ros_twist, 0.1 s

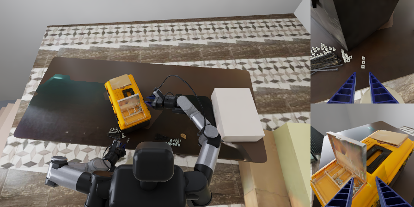R 582 38 300, 33 89 -30, 92 -38 -11, 40. L 334 213 77, 78 -29 -55, -35 -94 0, 24. Camera -93 -38 1390, 51 1 -86, 0 -100 -1

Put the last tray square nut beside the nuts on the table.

right_twist: {linear: {x: 0.000, y: 0.000, z: 0.000}, angular: {x: 0.00, y: 0.00, z: 0.00}}
right_gripper: {position: 0.040}
left_twist: {linear: {x: 0.005, y: 0.000, z: -0.006}, angular: {x: 0.00, y: 0.00, z: 0.00}}
left_gripper: {position: 0.025}
